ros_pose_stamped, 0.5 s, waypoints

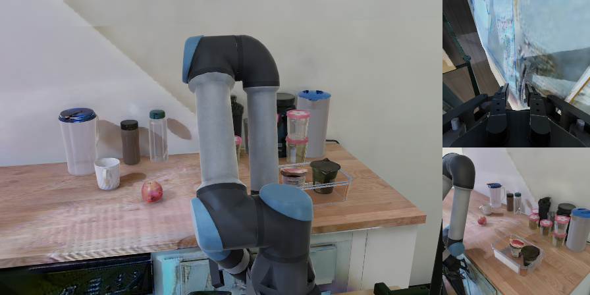R 201 -3 -130, 41 -52 -75, 87 -4 50, 28. Camera -929 338 710, 92 -19 -35, -20 -98 0
pose: {position: {x: 0.2012, y: -0.0027, z: -0.1296}, orientation: {x: 0.721, y: 0.595, z: -0.010, w: 0.353}}
gripper: {position: 0.0276}

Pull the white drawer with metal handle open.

pose: {position: {x: 0.1777, y: 0.0022, z: -0.1276}, orientation: {x: 0.725, y: 0.590, z: -0.040, w: 0.353}}
